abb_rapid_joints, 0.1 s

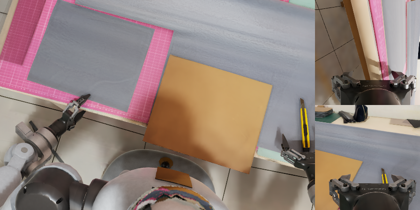R joints -121 73 72 135 20 -33 -38, 297 -344 134, 78 21 -59, 26 -96 0, 102. L joints 130 -56 -45 -104 -111 20 16, 256 323 -37, 79 -37 -49, 45 -20 87, 98. Camera 99 36 1211, 16 4 -99, 24 -97 0
T_ROB_R: MoveAbsJ [-121.3,72.7,72.2,135.4,20.2,-33.1,-37.8], vmax, fine, tool0;
T_ROB_R: g_MoveTo 101.8;
T_ROB_L: MoveAbsJ [130.3,-55.6,-44.6,-104.3,-111.3,20.3,16.0], vmax, fine, tool0;
T_ROB_L: g_MoveTo 98.1;

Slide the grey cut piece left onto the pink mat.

T_ROB_L: MoveAbsJ [131.4,-55.5,-45.5,-104.7,-111.6,20.2,15.7], vmax, fine, tool0;
T_ROB_L: g_MoveTo 96.2;
